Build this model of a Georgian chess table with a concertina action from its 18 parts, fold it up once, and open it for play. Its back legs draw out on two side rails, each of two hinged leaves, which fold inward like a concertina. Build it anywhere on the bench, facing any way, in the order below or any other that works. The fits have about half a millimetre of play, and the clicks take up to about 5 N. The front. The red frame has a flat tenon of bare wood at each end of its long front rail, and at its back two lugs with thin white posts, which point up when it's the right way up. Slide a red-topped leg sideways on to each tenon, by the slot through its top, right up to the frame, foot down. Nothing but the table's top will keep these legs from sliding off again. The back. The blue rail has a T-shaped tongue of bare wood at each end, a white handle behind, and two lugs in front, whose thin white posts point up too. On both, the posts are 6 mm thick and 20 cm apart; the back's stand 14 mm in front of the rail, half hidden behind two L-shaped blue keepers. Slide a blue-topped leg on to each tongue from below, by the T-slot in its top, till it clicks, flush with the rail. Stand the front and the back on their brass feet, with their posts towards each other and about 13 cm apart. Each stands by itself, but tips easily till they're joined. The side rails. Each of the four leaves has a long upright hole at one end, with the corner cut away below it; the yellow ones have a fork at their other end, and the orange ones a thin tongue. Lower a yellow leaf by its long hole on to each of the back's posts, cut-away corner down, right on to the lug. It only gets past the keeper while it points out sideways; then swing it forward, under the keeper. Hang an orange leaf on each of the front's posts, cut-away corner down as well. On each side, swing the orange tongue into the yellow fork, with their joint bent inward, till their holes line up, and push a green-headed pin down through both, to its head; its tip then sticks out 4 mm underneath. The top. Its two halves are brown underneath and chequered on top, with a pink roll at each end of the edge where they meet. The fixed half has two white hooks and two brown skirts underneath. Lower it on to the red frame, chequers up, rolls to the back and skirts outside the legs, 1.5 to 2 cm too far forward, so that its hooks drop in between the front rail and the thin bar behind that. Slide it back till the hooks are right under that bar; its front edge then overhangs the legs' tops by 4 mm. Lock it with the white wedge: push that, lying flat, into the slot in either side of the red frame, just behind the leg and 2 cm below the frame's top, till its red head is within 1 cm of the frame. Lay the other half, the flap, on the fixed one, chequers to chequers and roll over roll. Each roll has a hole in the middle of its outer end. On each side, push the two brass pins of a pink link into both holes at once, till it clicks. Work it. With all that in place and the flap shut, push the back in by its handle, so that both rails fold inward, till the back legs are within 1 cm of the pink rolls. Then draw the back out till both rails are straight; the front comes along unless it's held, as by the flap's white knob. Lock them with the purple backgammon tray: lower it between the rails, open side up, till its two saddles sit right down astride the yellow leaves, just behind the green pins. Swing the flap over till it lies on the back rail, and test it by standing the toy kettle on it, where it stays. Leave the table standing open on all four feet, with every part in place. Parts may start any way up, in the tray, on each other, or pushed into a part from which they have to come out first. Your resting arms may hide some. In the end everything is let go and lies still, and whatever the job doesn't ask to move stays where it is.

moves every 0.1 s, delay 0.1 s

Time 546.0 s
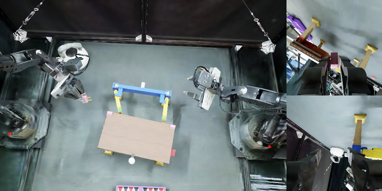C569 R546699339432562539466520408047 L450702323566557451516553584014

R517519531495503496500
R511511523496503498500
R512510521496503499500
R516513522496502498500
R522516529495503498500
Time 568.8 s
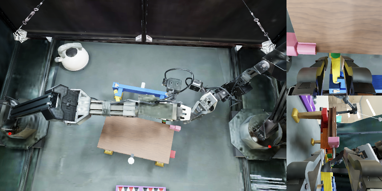C569 R543698302417496444501400505034 L526708313504596528401499516022

L497491505
L497490505
L499490504
L499489503499502498500
L499490501498504498500
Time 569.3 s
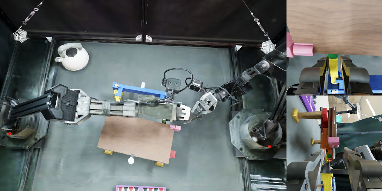C569 R543698302417496444501400505034 L526709314503596529401499515019

L498494502498506499500
L498496502499507500500
L498497501500507500500
L498497501500507500500
L498497501500507499500
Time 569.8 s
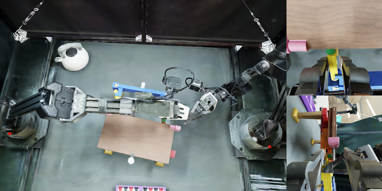C569 R543698302417496444501400505034 L525707314506596528403499523019

L498497501500507499500
L497497502500507500500
L497497502500507500500
L497498502499507500500
L497497503499507500500
